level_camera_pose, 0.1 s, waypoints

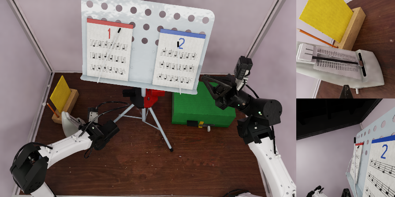R 174 530 401, -86 -41 32, 20 31 93, 0. L -300 968 448, -60 49 63, 74 64 20, 0. Camera 1113, 1 85 53, 100 -1 0
R544633350414459532520531593000 L425742362440549563574564520000

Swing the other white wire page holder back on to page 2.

R532628346433470567550548572000 L425742362440550563574564520000
